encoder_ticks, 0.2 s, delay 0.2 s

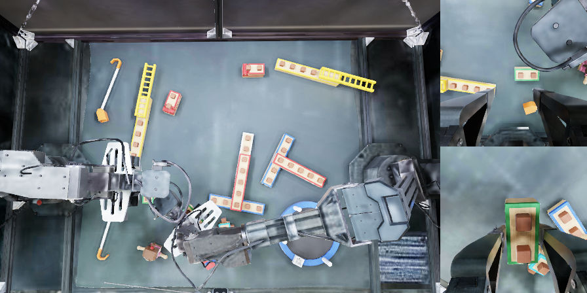R joints 14 37 -27 -10 74 64, -100 70 72, 14 12 -98, 68 -74 1, 31. L joints 0 -19 24 0 75 -1, -3 182 204, 0 -17 -99, -100 1 -1, 43. Camera 0 -7 853, 11 1 -99, 0 -100 -1
2203,2467,1737,1931,2892,2777,31,2043,1832,2327,2050,2896,2040,43

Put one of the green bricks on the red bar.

2205,2385,1836,1911,2918,2984,0,2043,1832,2327,2050,2896,2040,44
